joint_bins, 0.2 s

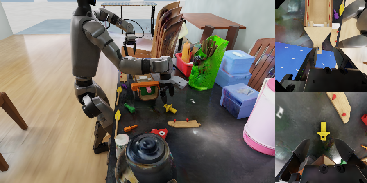R joints -41 -37 -37 35 90 69 -83, 265 -340 63, 13 -20 -97, -86 -52 -1, 64. L joints -87 72 -96 3 -42 4 -57, 254 118 131, -13 -50 -85, -98 20 3, 41. Camera -124 -886 519, 33 78 -54, 92 -39 0

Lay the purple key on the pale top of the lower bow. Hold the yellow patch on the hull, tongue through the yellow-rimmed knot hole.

129 129 128 127 128 127 128 200 130 138 127 84 116 150 161 86
